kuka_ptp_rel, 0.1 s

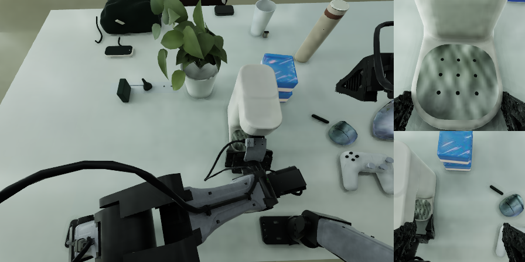R joints -14 77 99 -84 -8 -12, 276 -322 300, 47 3 -88, 1 -100 -3, 93. L joints -76 132 89 -26 -50 -64, 244 -159 17, 80 -5 -60, -5 -100 2, 92. Camera 84 0 550, 39 0 -92, -2 -100 -1

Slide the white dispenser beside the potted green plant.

R: GRIP(93.5)
L: PTP_REL {A1 0.58, A2 0.52, A3 0.86, A4 -0.14, A5 -0.04, A6 0.28}
L: GRIP(51.9)
